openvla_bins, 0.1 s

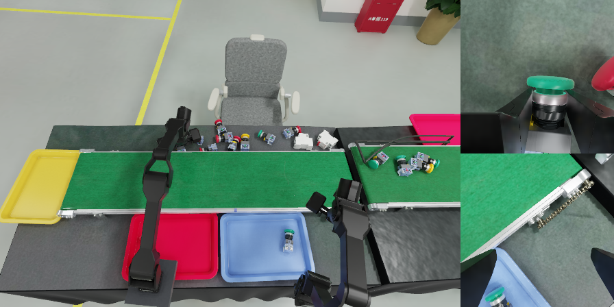R 348 208 857, 26 20 94, 79 51 -33, 85. L -241 -41 1189, -24 24 94, 91 -30 31, 25. Camera 1001, 2 -54 -84

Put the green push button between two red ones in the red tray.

128 128 128 128 128 128 253 128 124 126 131 128 128 28
